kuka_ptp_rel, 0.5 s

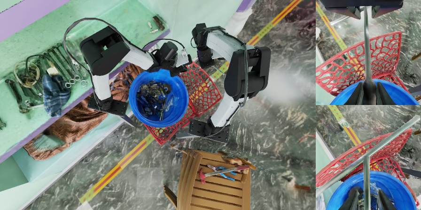R joints 26 111 80 -60 25 93, 348 -192 467, 16 -39 -90, -92 -40 0, 22. L joints -44 107 48 22 19 14, 296 -79 457, 32 -76 -56, -92 -39 0, 16. Camera -121 -15 1136, 25 4 -97, 25 -97 2

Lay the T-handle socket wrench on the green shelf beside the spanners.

R: PTP_REL {A1 -15.06, A2 -2.19, A3 4.94, A4 -7.83, A5 -1.19, A6 1.37}
L: PTP_REL {A1 10.58, A2 -7.89, A3 -20.82, A4 15.29, A5 0.86, A6 -0.50}
L: GRIP(0.0)
